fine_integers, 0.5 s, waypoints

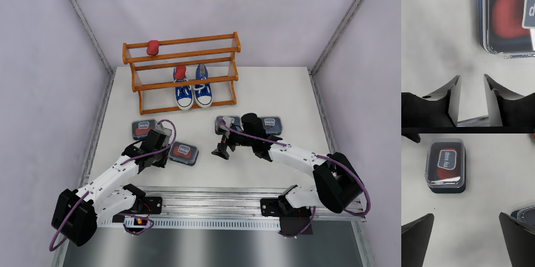R 242 -20 116, 24 87 -43, 96 -27 -1, 94. L 187 217 49, 47 -13 -87, -29 -96 -1, 33. Camera -163 29 960, 47 2 -88, 2 -100 -1
24196,-2046,11573,-17729,-13331,-11028,9369,18685,21719,4851,29475,-4329,7733,3313

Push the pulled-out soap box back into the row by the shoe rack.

26354,-9309,14018,-17639,-12980,-11127,9440,18278,14162,4530,29225,-3832,8450,7334
